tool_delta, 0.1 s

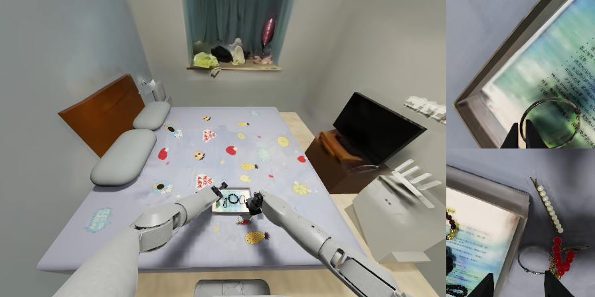R 179 931 355, -16 99 6, 29 10 -95, 37. L -47 977 494, 7 90 44, 68 28 -68, 6. Base. Camera 1022, 0 70 71, 100 0 0

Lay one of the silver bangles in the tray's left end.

R498504498499499514501 L503502502499501500512 B500500500
